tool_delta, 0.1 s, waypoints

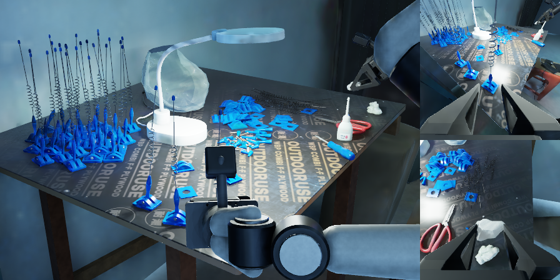R 404 413 1336, -64 71 28, 40 0 92, 50. L 9 416 676, -5 35 94, 100 -1 6, 41. Camera 486, 0 40 92, 100 1 0

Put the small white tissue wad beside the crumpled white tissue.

R471521519499501500495 L500500500500501500501
